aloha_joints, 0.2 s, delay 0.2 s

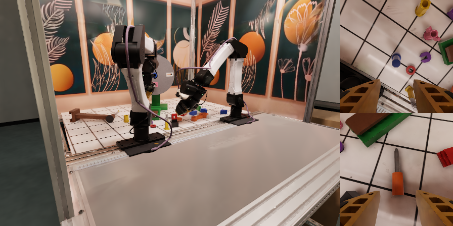R joints 84 93 47 -25 37 62, 141 -9 51, 63 17 -76, 25 -97 -1, 47. L joints -41 62 55 -79 -14 -75, 147 229 151, 21 14 -97, 55 -84 0, 42. Camera -667 608 328, 80 -54 -26, -55 -83 0
[-0.722, 1.078, 0.963, -1.386, -0.245, -1.301, 0.45, 1.466, 1.621, 0.815, -0.442, 0.638, 1.083, 0.51]

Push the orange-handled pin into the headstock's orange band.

[-0.722, 1.078, 0.963, -1.386, -0.245, -1.301, 0.46, 1.432, 1.690, 0.777, -0.325, 0.605, 1.034, 0.50]
